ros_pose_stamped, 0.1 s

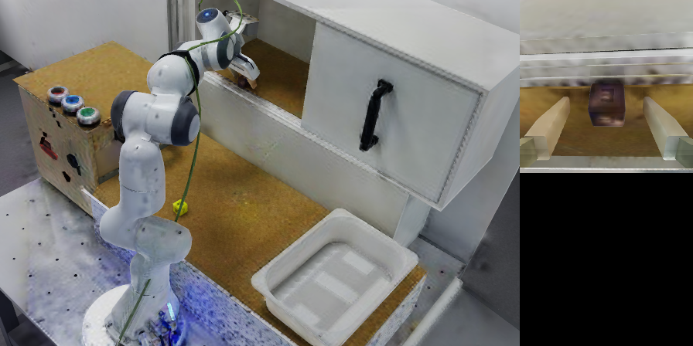R 636 249 261, 51 -3 -86, 4 100 -1, 79. Camera -619 -875 1287, 59 48 -65, 67 -74 7
pose: {position: {x: 0.6357, y: 0.2488, z: 0.2610}, orientation: {x: 0.019, y: 0.964, z: -0.009, w: 0.264}}
gripper: {position: 0.0789}

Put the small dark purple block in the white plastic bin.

pose: {position: {x: 0.6358, y: 0.2486, z: 0.2608}, orientation: {x: 0.019, y: 0.964, z: -0.009, w: 0.264}}
gripper: {position: 0.0793}
